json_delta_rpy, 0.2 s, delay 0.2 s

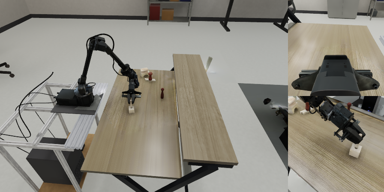R 270 -51 71, 4 -93 -36, -100 -5 2, 7. Camera 399 -737 671, -7 77 -63, 100 8 -1

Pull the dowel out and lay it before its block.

{"arm": {"position": {"x": -0.8, "y": -0.4, "z": -0.3}, "grip": 0.00}}
